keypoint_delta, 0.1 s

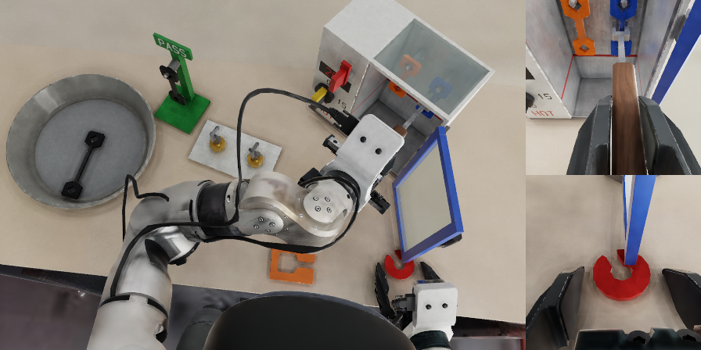R 207 673 101, -7 45 89, 100 -1 8, 62. L 157 529 234, 62 43 66, 73 1 -69, 18. Camera 681, 0 94 35, 100 0 0

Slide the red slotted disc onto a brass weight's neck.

R499500501494498500503498501 L500500500487500512513500488
